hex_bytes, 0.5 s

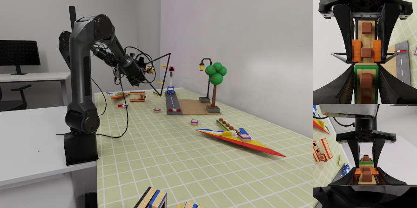R -87 88 944, -3 -3 100, 20 -98 -2, 40. L -86 87 975, 86 20 -47, -21 98 3, 31. Camera 319, 0 28 96, 100 -1 0

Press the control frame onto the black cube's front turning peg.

7ED7F182F8087F681DFFF88C7E180C81D890822FFF
